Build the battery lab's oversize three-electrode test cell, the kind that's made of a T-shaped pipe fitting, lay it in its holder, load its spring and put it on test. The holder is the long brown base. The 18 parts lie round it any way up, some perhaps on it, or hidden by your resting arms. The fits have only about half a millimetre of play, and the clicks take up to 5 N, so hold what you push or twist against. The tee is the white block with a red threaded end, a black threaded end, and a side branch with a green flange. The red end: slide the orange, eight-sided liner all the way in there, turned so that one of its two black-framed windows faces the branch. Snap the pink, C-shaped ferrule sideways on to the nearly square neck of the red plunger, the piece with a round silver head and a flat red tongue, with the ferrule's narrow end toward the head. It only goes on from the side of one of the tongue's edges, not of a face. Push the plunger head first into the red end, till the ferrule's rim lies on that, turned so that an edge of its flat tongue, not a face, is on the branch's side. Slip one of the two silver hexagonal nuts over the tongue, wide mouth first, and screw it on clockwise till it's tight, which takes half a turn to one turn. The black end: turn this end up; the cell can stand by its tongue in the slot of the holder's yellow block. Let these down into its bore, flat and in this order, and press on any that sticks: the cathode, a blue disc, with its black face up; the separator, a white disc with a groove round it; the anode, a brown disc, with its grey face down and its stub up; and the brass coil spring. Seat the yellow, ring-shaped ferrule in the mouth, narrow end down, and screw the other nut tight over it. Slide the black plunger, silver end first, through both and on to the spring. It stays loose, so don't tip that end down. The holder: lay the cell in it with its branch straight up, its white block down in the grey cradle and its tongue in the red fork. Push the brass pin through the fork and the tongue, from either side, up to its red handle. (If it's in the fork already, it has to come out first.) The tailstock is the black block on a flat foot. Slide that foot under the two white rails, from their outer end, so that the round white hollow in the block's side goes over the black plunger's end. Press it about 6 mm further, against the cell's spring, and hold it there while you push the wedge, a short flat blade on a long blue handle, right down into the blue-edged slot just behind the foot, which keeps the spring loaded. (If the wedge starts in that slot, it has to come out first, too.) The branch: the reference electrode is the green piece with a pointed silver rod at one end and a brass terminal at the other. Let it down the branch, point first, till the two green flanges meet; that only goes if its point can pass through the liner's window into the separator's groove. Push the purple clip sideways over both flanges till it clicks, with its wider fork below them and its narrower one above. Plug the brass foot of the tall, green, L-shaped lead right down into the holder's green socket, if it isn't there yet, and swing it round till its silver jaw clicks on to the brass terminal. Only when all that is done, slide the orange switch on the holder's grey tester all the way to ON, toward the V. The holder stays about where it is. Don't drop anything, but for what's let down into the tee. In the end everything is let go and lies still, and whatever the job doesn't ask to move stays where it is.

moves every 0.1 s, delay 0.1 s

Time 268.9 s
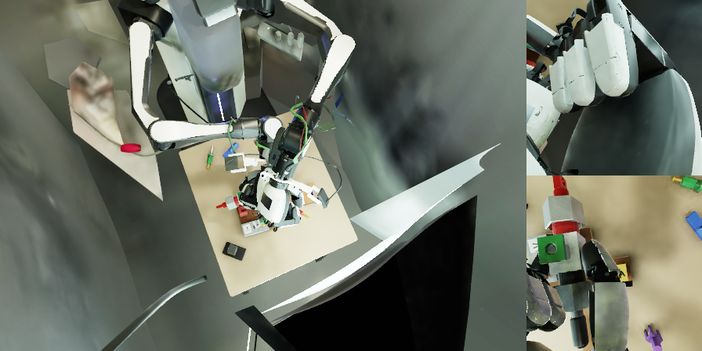C574 R487835328485599496478500598031 L522805313514597521444525421013

R532508505497501513490
R527506503496502511490
R524506502497501509490
R522506501498500509490
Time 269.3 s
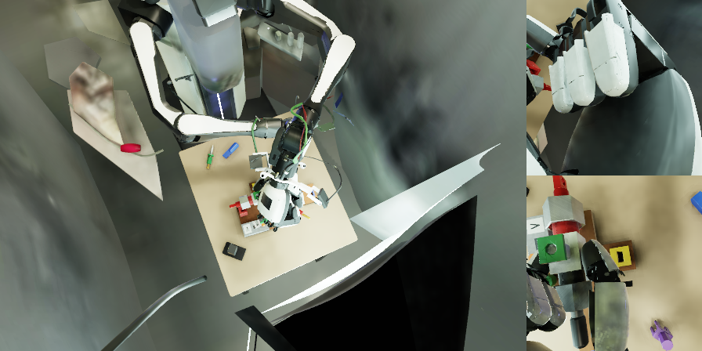C574 R498839329470595493478501598031 L522805313514597521444525421013

R519505499498501507490
R514503500498501505490
R507503500498501504490
R503505501499501503490
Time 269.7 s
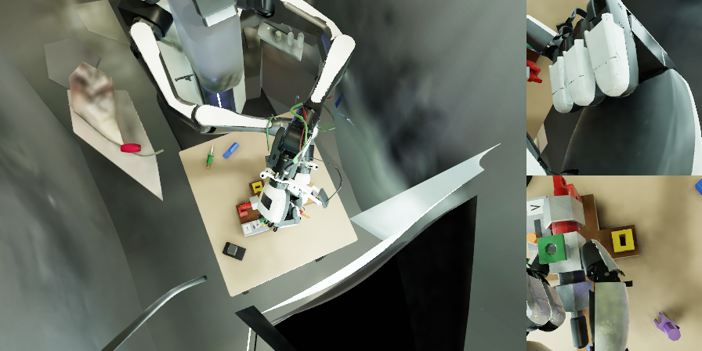C574 R505842329464593491477501597031 L522805313514597521444525421013

R500506501
R500505500
R500504499
R500504499
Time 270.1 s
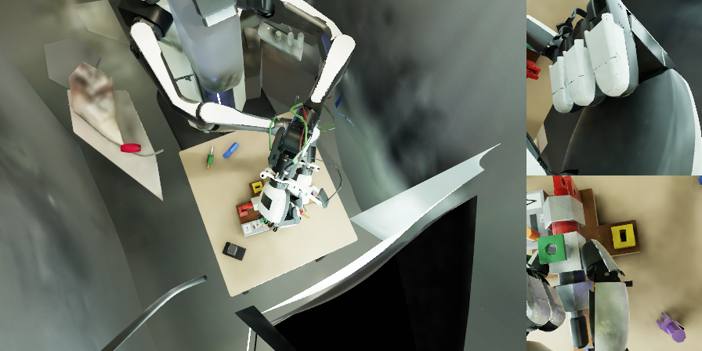C574 R506845328462592491477500597031 L522805313514597521444525421013

R499502499
hold
R498497500
R498497499
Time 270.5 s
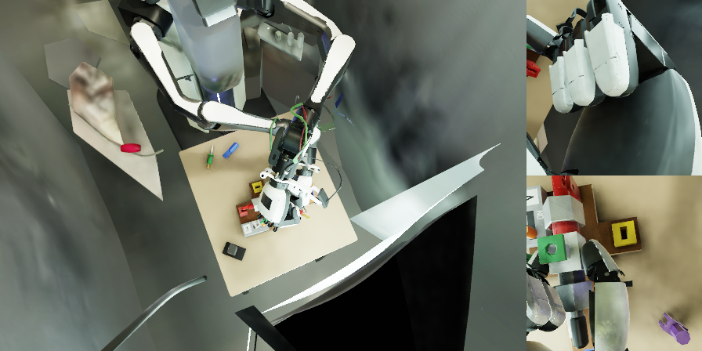C574 R507847328462592491477500597031 L522805313514597521444525421013

R497496499
R498497499
R499498500
hold
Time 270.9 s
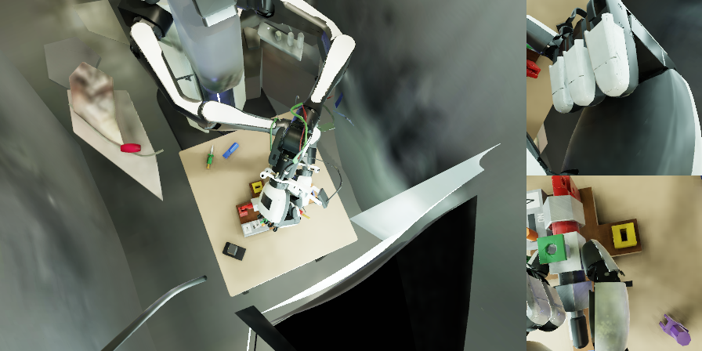C574 R506846328461592491478501598031 L522805313514597521444525421013

hold
R499501498
R499502496
R499506497
R499509499
R499508500
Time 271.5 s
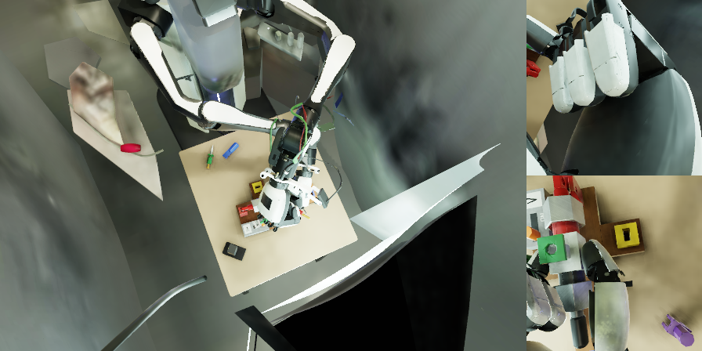C574 R506847327462592490478501598031 L522805313514597521444525421013

R499507501
R500508501
R500507501
R499508501
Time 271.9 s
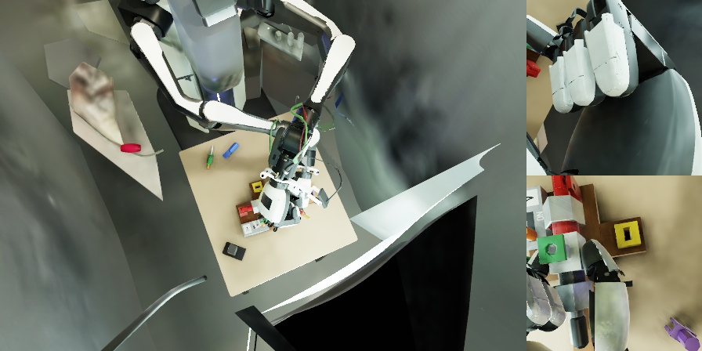C574 R506849327461592491478501598031 L522805313514597521444525421013

R499509500
R499508500
R499506500
R500503500
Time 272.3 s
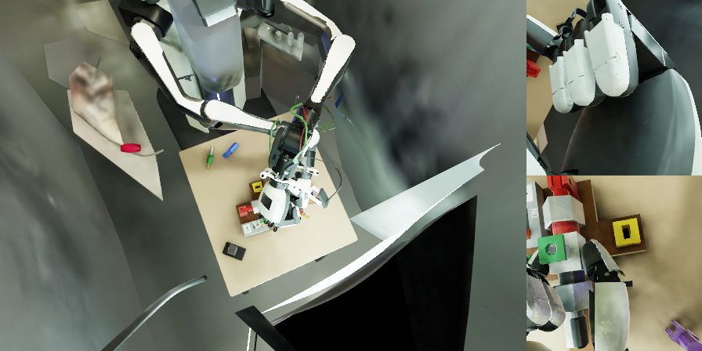C574 R506851328461592491478501598031 L522805313514597521444525421013

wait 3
R499502500
R498502500
R498503500
R498503500
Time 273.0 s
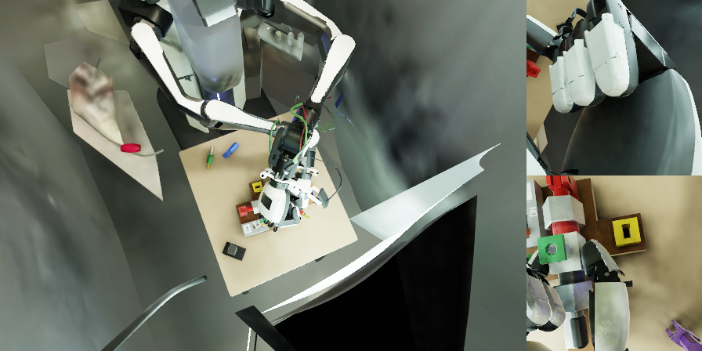C574 R506852328461592490478501598031 L522805313514597521444525421013

R498503500
R498503500
R499503500
R499503501
R499503501
R499503500
R499502500
hold
R498501500
R496501500
R496501499
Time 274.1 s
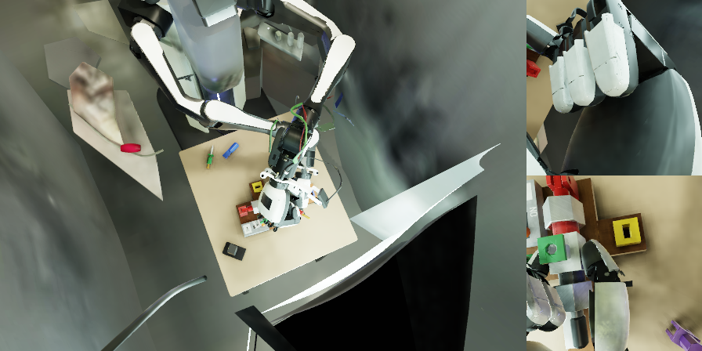C574 R506852328462592490478501597031 L522805313514597521444525421013

R497501499
R497501499
R498501499
R498501500
R498501500
R498501500
R498501500
R498501500
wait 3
R501500501500500500519 L500499500
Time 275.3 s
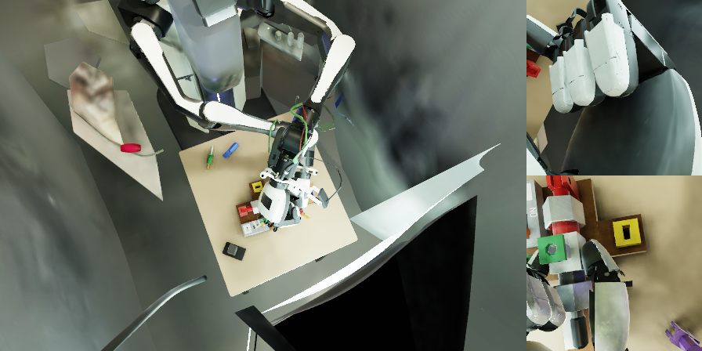C574 R506852328462592490477501597031 L522805313514597521444525421013

R504500503500499499519
R506485503500499499509
R510471504500498499508
R508464505502496496508
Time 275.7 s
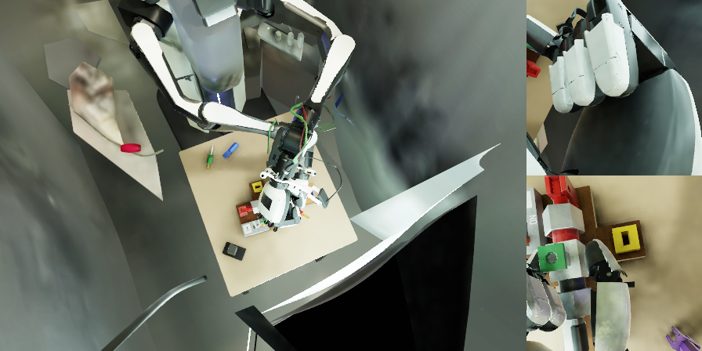C574 R504850328460591491479501598037 L522805313514597521444525421013

R502463505503495494507
R489472504506492491506
R479479502508490488505
R470483501509489486505
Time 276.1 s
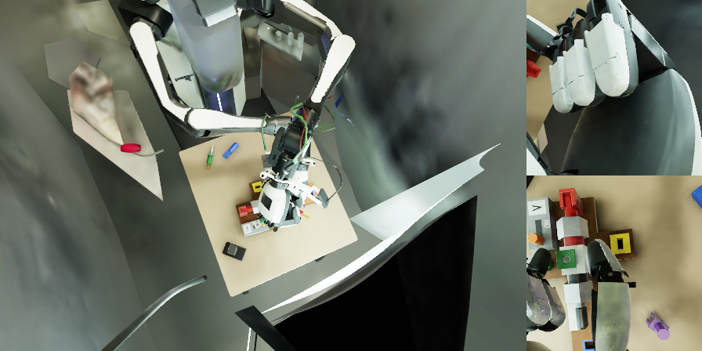C574 R503838330469595493471497596040 L522805313514597521444525421013

R465482500510489486500
R464482499510489486500
R464482499510489485500
R466484497510489485500
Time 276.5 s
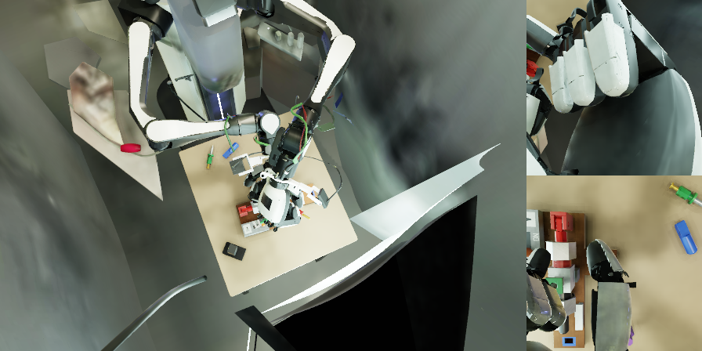C574 R491834331485599504457490590040 L522805313514597521444525421013

R469486495509490485500
R473488491509490485500
R475490489510490485500
R479493485507498485500
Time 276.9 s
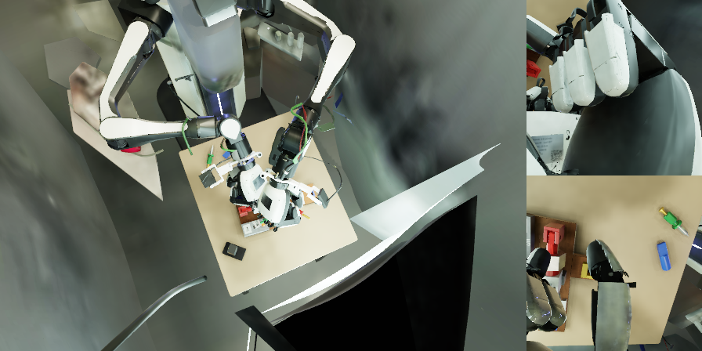C574 R480830330501598517442487580040 L522805313514597521444525421013

R483494482504506485500
R487497479502512487500
R492499478502514489500
R496502477502514491500 L492506510500505499500
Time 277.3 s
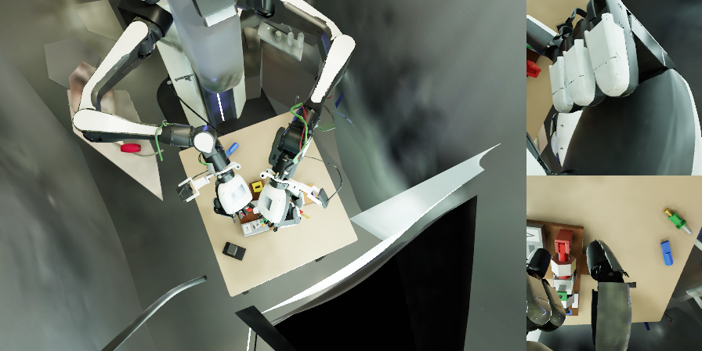C574 R473829324519596522446491584040 L522805313514597521444525421013

R500504477502513492500 L483513521501510498500
R501503480501510494500 L481515524502511498500
R504504480500509494500 L481518525503512498500
R507505478501509493500 L481519525503512497500
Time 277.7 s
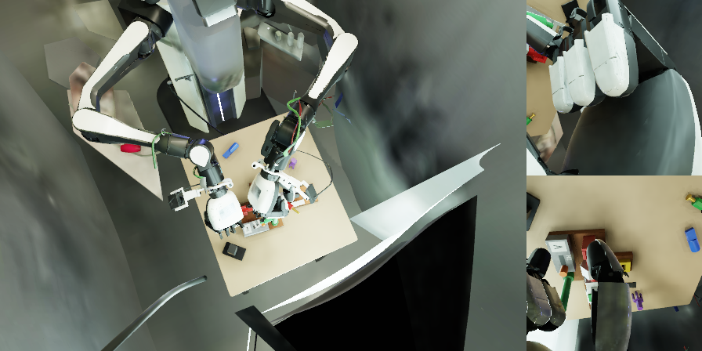C574 R470831313535592519465494594040 L515809319519596520435527429013

R507506479501508493500 L483519525503510498500
R507505477500509493500 L481520525503511498500
R507506476500510493500 L480521524503512498500
R508506477500509493500 L481520523504510498500
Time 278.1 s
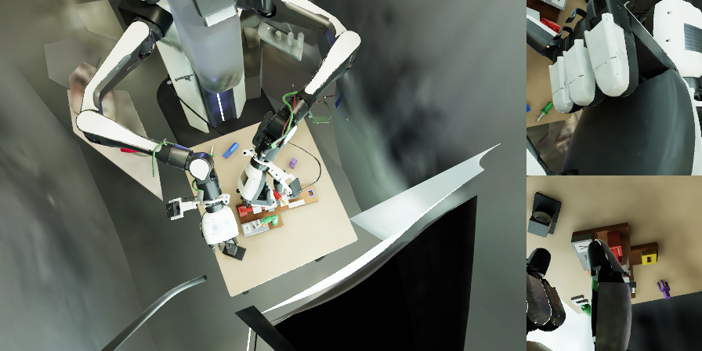C574 R470833304546588514479496598040 L508816328526595520426532441013

R509506477499509493500 L480522522504510499500
R509507475499509493500 L479523521504511498500
R509507477499508493500 L480523520505510499500
R509507476499509493500 L479524519506509499500
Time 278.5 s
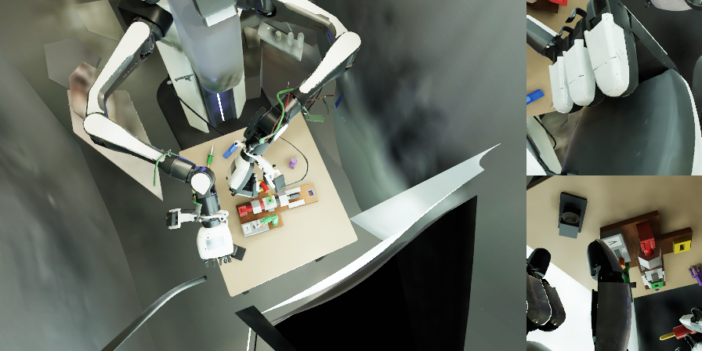C574 R470836294555583505495498600040 L500823336530593520419537454013

R509508475499509493500 L477526517506509499500
R509507476498508493500 L476525516505510499500
R509512485499505495500 L476527513506509499500
R510517493499502497500 L476530511506508500500
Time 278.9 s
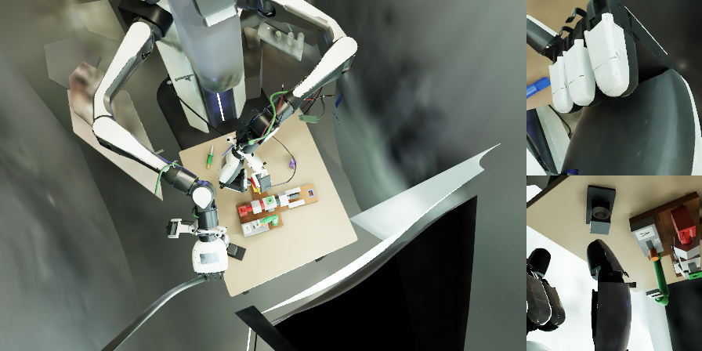C574 R470839284563578495509500600040 L492832342535591523415541466013

R510519497 L477529509506507500500
R511512501 L480529504506505499500
R510504503 L483527499505503499500
R510500503 L485524497504502500500
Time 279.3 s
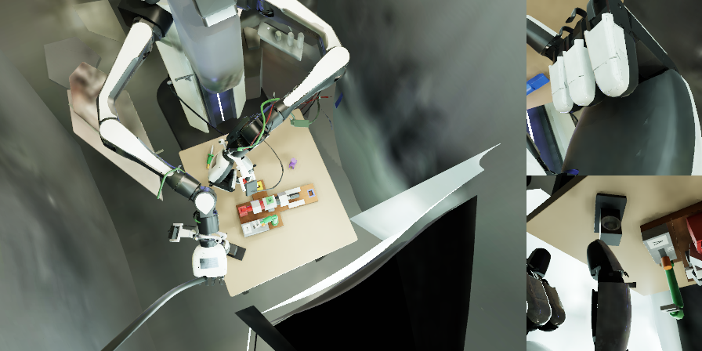C574 R470844281563577493511500599040 L485843344537589526413543477013

R510499503 L488521498503502500500
R511499503 L492514499
R511498503 L496510497
R508499503 L499509495
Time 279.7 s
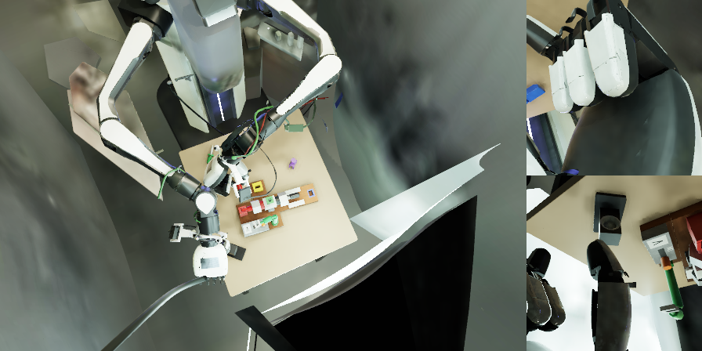C574 R470844281563577493511500599040 L481849343538588528413545480013

R505499502 L501508493
R502499501 L502508495
L501507495502500500500
L501507495
